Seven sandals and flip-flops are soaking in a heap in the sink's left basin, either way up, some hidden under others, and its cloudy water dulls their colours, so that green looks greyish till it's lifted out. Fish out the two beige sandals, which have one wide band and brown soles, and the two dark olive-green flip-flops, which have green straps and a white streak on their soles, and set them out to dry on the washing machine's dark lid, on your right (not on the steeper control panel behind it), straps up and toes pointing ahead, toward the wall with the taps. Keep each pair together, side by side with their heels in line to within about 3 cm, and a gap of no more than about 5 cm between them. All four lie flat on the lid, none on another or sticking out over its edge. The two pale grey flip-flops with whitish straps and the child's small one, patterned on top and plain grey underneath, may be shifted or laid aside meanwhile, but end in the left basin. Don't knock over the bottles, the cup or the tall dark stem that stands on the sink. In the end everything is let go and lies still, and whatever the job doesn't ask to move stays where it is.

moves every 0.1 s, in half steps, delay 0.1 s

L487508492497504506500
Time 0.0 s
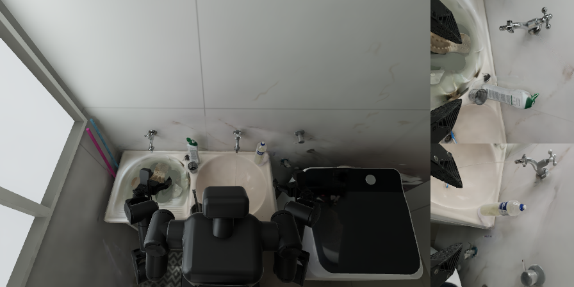C559 R586798378480560577597503523095e573785260 L421800383524560577596496473095e423785262

L474516485492506513500
L443534469483514524500
L426542458476522533500
L400550449469526541500
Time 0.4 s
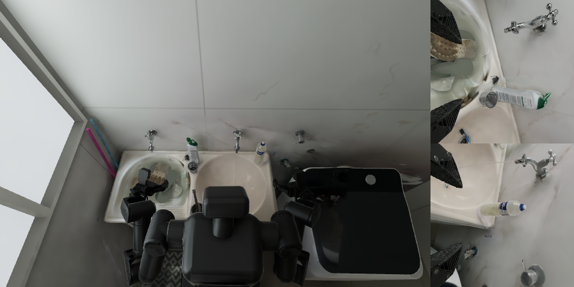C559 R586798378480560577597503523095e573785260 L412805378522570568592508463095e412778260

L392548448467530541500
L386548449463530541500
L386546449461528542500
L401540455465526539500
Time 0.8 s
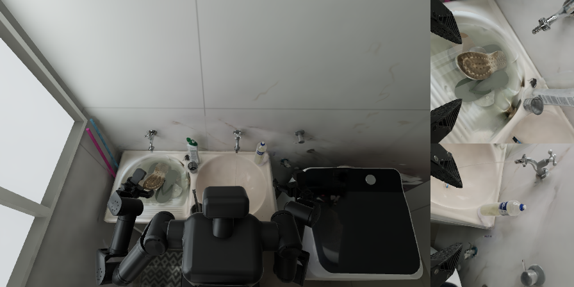C559 R586798378480560577597503523095e573785260 L391814368511589545578521440095e391762260

L411536458466526535500
L439526468475518524500
L457516480482512517500
L483508490491506509500
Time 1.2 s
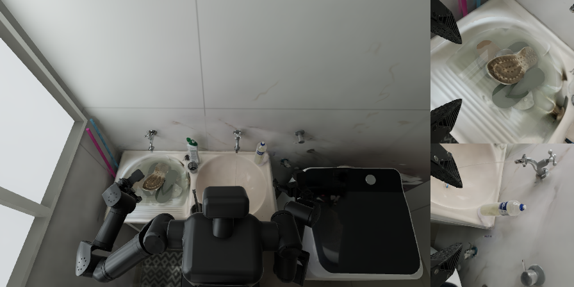C559 R586798378480560577597503523095e573785260 L378819362499596528565522427095e381750263

L493504495
L501504496
hold
hold
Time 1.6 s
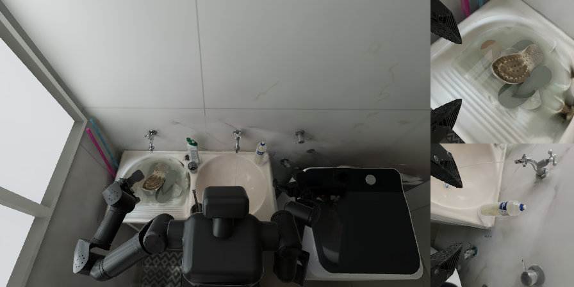C559 R586798378480560577597503523095e573785260 L377819362498596527564522426095e380748264

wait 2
L502508514503508504500
L506518527507516509500
L523534553513534518500
L540546573515548524500
L571548577515558522500
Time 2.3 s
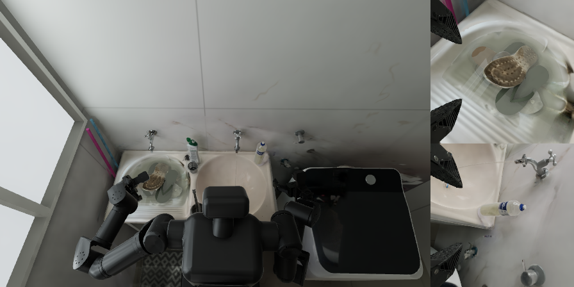C559 R586798378480560577597503523095e573785260 L382825373493593537542537417095e378747268

L589546575513560522500
L600538569511564523500
L603530563509564521500
L588520557509562525500
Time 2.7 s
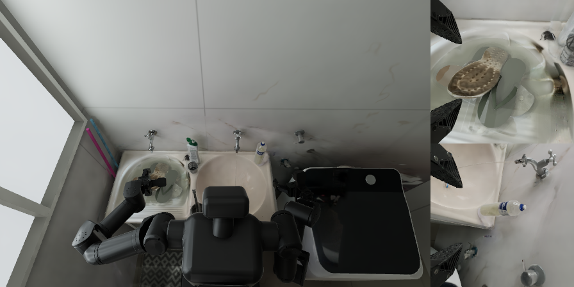C559 R586798378480560577597503523095e573785260 L401832387498588548496548412095e375744281

L574514557510562527500
L551508560512560531500
L529504563515556534500
L509506563515554536500
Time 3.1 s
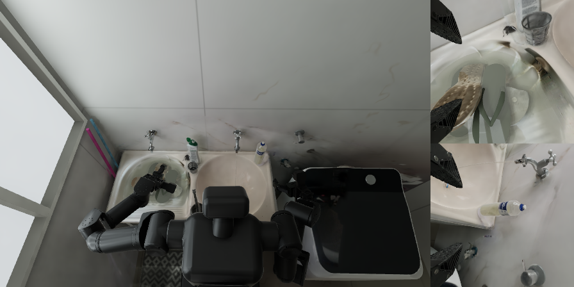C559 R586798378480560577597503523095e573785260 L413835398502583555449548429095e375746291

L496508563515554536500
L484514563515554536500
L482522559513554537500
L480536549505554536500
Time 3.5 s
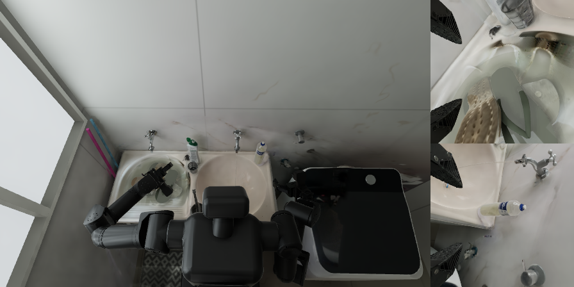C559 R586798378480560577597503523095e573785260 L413838409505578563414535463095e378749298

L482544543501554536500
L474554532493552537500
L471562522487550538500
L460560516481546537500
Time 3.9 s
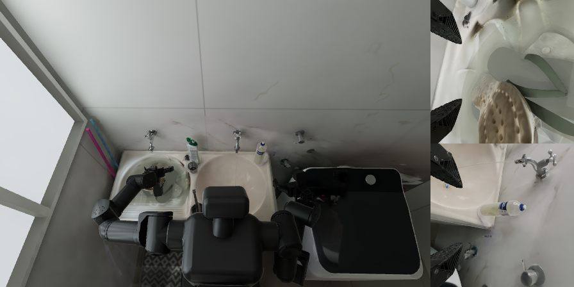C559 R586798378480560577597503523095e573785260 L409851413507583556400509500095e382753308

L453556508477540537500
L457536510482528529500
L473522508488518518500
L483508506495508509500
